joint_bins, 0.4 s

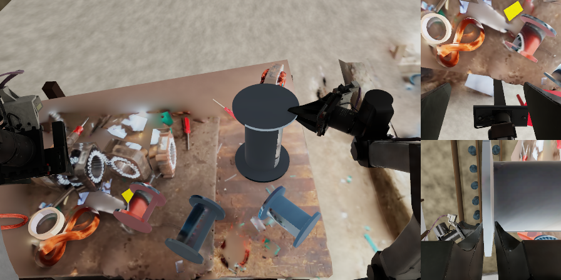R joints -9 94 45 49 -54 91, 409 -213 243, 71 71 -1, -2 1 -100, 11. L joints 12 85 111 -86 5 10, 276 359 328, 51 1 -86, 1 -100 -1, 87. Camera -118 25 823, 64 -1 -77, -14 -99 -10

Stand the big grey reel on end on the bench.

128 129 128 129 128 128 0 126 128 127 129 127 125 255
